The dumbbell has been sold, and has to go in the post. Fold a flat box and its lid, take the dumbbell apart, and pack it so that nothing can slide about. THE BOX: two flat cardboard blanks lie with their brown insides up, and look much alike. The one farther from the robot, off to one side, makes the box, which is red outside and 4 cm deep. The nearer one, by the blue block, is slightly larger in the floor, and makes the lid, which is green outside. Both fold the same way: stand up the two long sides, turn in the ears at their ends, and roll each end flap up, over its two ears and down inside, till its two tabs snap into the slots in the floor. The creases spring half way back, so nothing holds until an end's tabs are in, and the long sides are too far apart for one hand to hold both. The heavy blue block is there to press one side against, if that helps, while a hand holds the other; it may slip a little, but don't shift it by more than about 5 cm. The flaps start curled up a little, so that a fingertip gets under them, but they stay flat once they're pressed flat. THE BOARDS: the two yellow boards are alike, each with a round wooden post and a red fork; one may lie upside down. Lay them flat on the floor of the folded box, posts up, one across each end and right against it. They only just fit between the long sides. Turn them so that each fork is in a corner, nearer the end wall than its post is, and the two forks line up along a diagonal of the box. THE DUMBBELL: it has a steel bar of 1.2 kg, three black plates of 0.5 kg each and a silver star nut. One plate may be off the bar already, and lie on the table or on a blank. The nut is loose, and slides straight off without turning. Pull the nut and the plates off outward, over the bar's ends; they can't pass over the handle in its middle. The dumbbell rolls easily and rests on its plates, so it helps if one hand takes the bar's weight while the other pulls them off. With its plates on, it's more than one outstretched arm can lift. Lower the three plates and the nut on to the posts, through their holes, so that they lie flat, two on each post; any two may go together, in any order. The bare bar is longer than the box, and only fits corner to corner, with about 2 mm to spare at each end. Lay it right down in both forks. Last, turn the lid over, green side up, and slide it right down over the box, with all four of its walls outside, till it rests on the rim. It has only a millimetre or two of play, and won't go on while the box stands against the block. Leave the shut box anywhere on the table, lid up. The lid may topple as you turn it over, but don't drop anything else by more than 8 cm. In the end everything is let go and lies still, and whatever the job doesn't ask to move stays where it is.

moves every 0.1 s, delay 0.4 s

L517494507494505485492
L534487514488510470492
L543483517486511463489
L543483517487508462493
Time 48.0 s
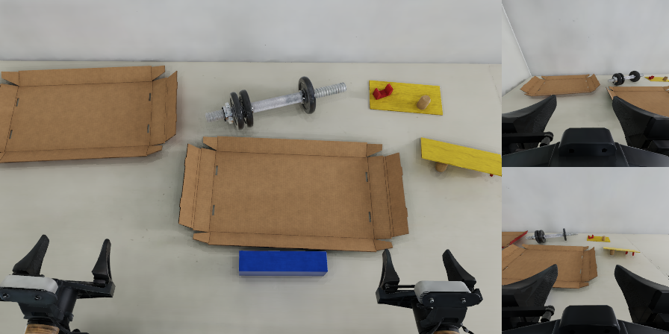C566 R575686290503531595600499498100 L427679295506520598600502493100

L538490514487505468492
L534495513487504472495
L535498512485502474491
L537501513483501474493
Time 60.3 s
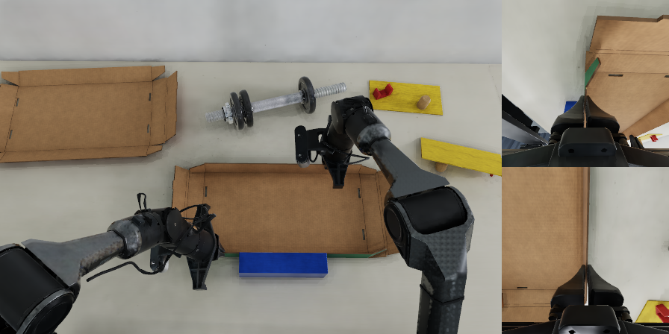C566 R547721349501600503501497600004 L486723298538592501501498600003

R499501497
R499501498
R499501498
R499502498
R499502498
R499502498
R499502498
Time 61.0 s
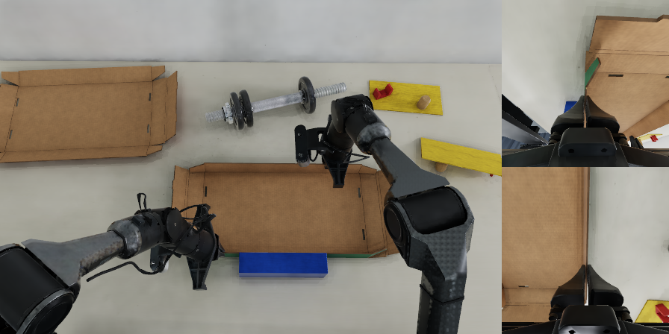C566 R547721349501600502501498600004 L486723298538592501501499600003

R499501499
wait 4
R500500498 L500500501500500500519
R500500497 L500500501500500500519
R500500497 L496484500505510502510
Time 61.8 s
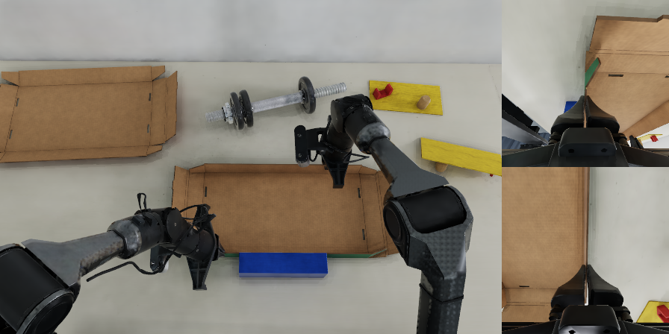C566 R547721349501600501501499600003 L486723298538592501501499600003

R500500498 L493466503510520504500
L488468503517535508495
L485477502521546511495
L483488502522553513493
L483492504522556513495
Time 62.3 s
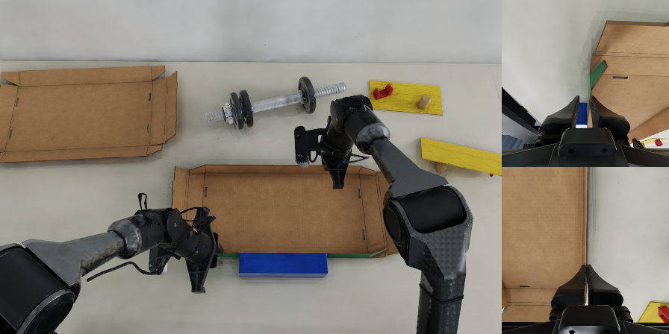C566 R547722348501600500501500600003 L485722296536593498505501600019

L484493505520558514500
L484493505519558514500
L484494503517558515500
L484494503516558516500
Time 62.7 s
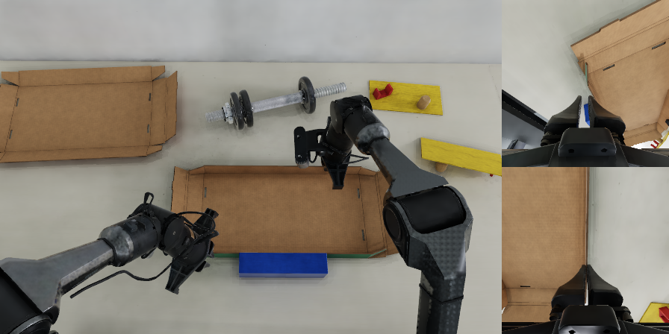C566 R547722348501600500501500600003 L479717294523597499551489585011

L490500503513546513491
L495506505510535509491
L504513508507520503500
L510520511504511500500
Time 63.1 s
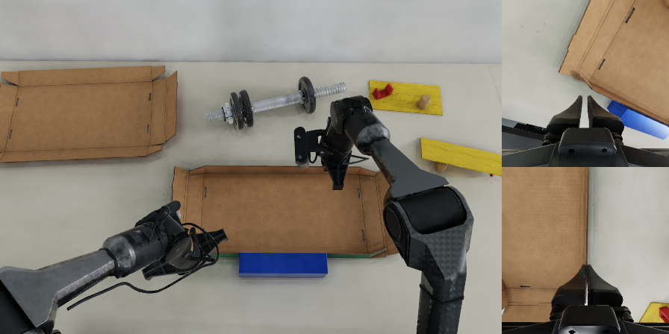C566 R547722348501600500501500600003 L472717294507600505593491537010

L513514523504506497500
L512506533504504496500
L516498538504503496500
L520495538504503496500
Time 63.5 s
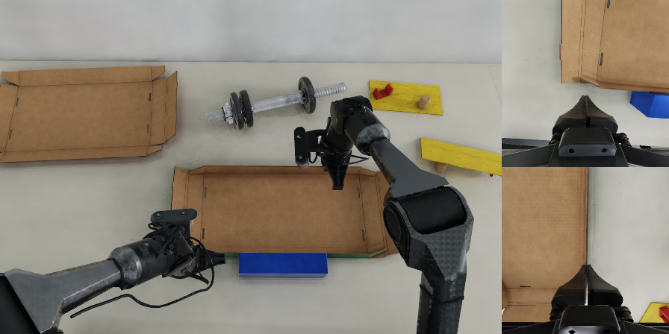C566 R547722348501600500501500600003 L469721293497599511600502503000

L512480538504503496500
L501465539504502496500
L500468551504502496500
L501477562504502497500
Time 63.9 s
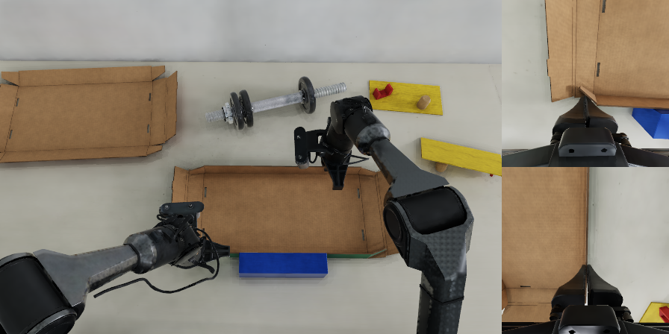C566 R547722348501600500501500600003 L471725300497599511600503501000

L504486570504502497500
L503491571503502498500
L502492571503502498500
L502492571503502498500
